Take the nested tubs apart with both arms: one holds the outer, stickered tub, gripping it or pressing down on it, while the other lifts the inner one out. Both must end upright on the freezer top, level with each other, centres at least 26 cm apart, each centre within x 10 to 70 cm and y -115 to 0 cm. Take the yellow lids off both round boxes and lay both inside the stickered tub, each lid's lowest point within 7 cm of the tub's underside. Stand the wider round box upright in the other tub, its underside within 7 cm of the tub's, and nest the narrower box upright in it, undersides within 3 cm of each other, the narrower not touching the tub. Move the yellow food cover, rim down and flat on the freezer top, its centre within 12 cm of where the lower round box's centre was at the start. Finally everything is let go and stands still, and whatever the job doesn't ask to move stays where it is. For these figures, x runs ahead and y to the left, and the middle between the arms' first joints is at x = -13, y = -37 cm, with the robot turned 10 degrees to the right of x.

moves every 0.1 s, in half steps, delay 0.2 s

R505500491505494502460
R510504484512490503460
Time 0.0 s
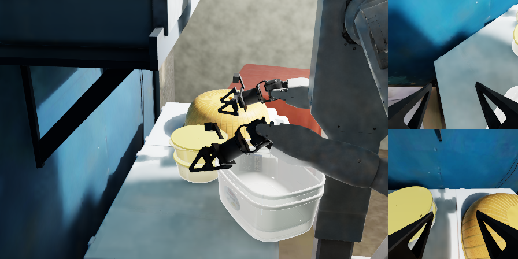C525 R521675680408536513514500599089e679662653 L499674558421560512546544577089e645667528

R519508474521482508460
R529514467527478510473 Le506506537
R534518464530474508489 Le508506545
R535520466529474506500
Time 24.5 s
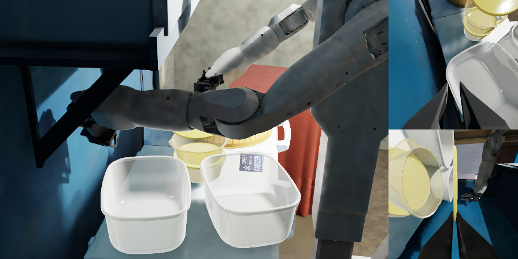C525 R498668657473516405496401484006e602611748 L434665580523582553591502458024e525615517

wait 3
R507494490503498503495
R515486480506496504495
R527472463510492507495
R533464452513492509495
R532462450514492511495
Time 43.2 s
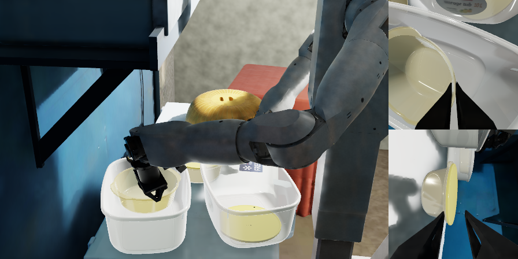C525 R520702650419517443486401491038e632632740 L471696545516595525541517410008e552614477

R494498496499500503493 L503556503
R493498494 L503548501
R490498492498500501495 L501526502499500498517
R487496491 L501508502500500500517
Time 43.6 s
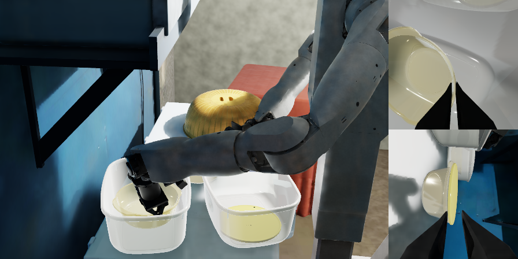C525 R519703650419516443487401490028e632633739 L471708545517595525541517410008e552618480

R484496490 L498498501500500500514
R484496490
R488496492500500500476 L500482496
R491496495500500500476 L501468493
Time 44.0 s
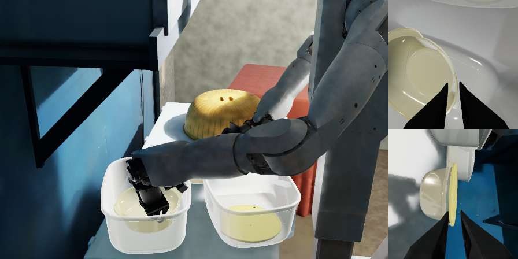C525 R517702648419516443487401491025e631634738 L472709546517595526541517410023e552619481

R495496498500500500490 L500442496
R497498499500500500495 L495426489
R499500498500500500495 L493426490
R497474499500500500495 L494410492
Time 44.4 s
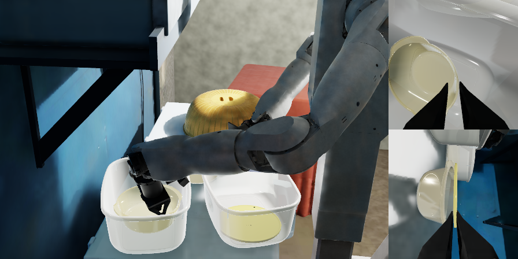C525 R516702648419516443487401491007e630635738 L473700546519595526540516410023e552616479

R497450497 L497392495
R499424498 L495378494
R500410509 L490374492
R498440510 L492424493
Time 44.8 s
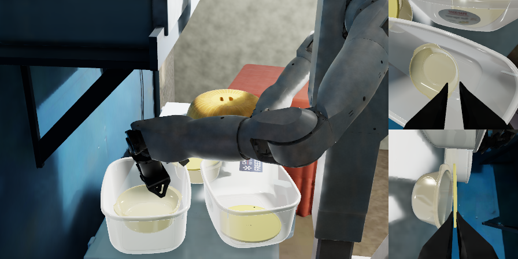C525 R516695646420518442485402491006e630632740 L473681546519595526540516410023e552609474

R496476506 L496476495
R497498503 L504506494
L508512498
L504504498
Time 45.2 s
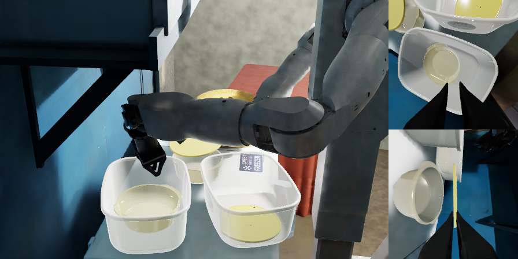C525 R515687648420517443487401490006e631628743 L471670545517595526541517410023e552604471

hold
hold
R499480489502494499495
R498462481507488497495
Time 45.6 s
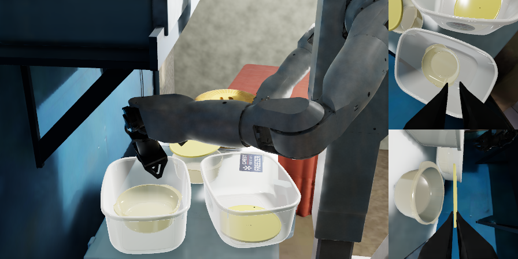C525 R515687648420517443487401490006e631627743 L471671545517595526541517410023e553604471

R493430466514476496495
R488404459517470499495
R489400452518468501495
R495406445517466499495
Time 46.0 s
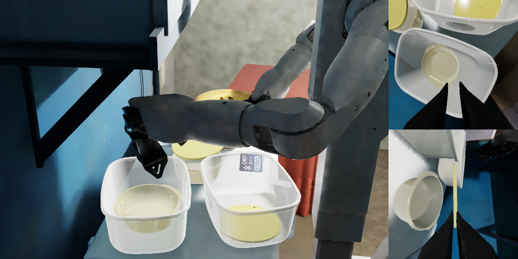C525 R516679640430526434483403480006e627624745 L471671545517595526541517410023e553604471

R504420437519466498495
R506424431517468499495
R509436430513470500495
R511446433511472499495
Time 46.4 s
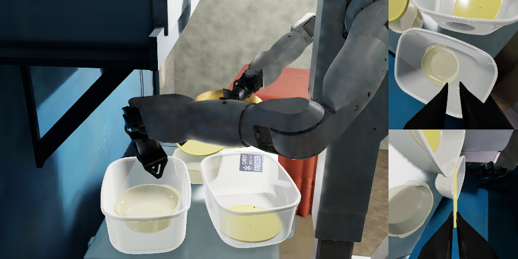C525 R517664629448538424486408463006e619620747 L471671545517595526541517410023e553604471

R514460436511476499495e459524477
R518466434511476499495e457528474
R522472428510474498495
R525480429512474497495
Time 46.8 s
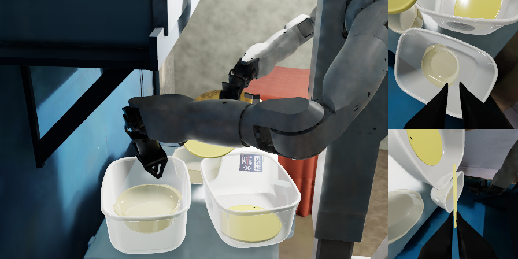C525 R520656617462546419492412454006e610623744 L471671545517595526541517410023e553604471

R520478429511476499495
R522482428509476500495
R525492429510476498495
R525498429510476498495
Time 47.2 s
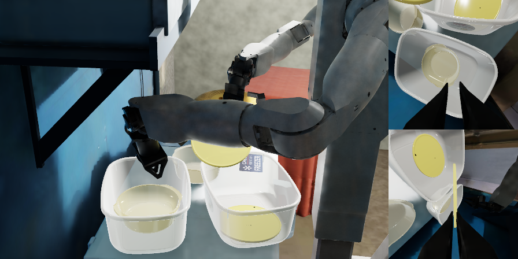C525 R525654603478554419498416445006e600628737 L471671545517595526541517410023e553604471

R521500431510476498495e444532445
R520508433512476497495e444532442
R522516433511476495495
R517518433511476495495
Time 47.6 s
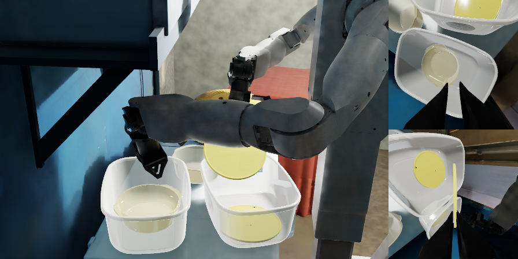C525 R531656590493561421506421438006e589633727 L471671545517595526541517410023e553604471

R513526437512478497495
R510530440512478497495
R509540447513478494495
R502546453513480494495
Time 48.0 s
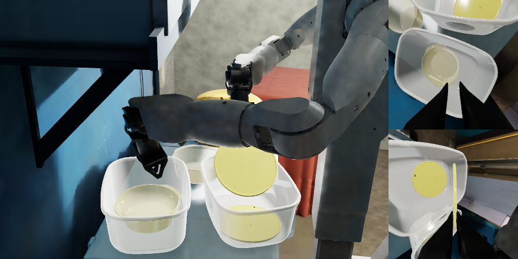C525 R536663578509568427513427433006e578637715 L471671545517595526541517410023e553604471

R499554465510488498495
R500560476504494500495
R502566486
R507572490e506512489
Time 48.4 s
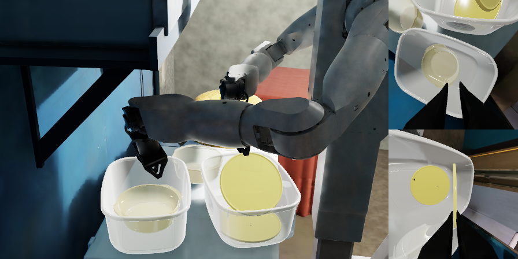C525 R536672569517572433519431430006e572640706 L471671545517595526541517410023e553604471

R506566493e500506491
R500552496
R487538510511500504514
R491540524522500505507
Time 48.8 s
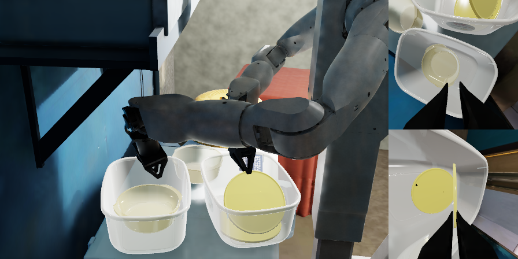C525 R537687569518573434518431430006e573642704 L471671545517595526541517410023e553604471

R492544530528500507510
R488540527526500508500e472480497
R485540525526500508509e470480492
R484540523528500509507
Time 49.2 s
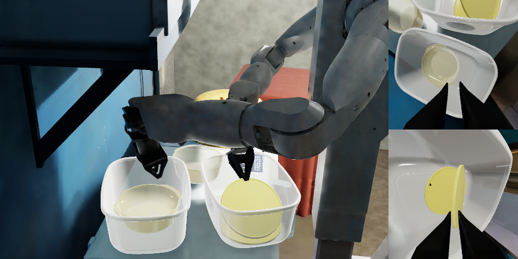C525 R537696574515583446520444420017e571641703 L471671545517595526541517410023e553604471

R483540516526502508510
R492546512526500508508
R495552513523500507507
R494552511518500505500
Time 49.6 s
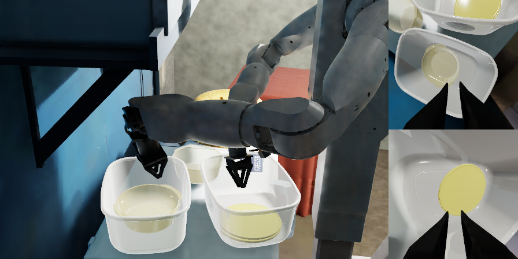C525 R535705578511592463522462410029e567640700 L471671545517595526541517410023e553604471

R492522510508500503500
R495496509e511508499
R499458503e504502505
R501434497
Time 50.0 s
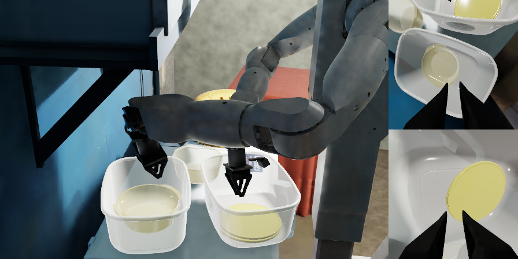C525 R534710579508595470523469408031e566640697 L471671545517595526541517410023e553604471

R506416489492498497500
R494404487487500500500
R490400493484502499500
R496406495483502497500
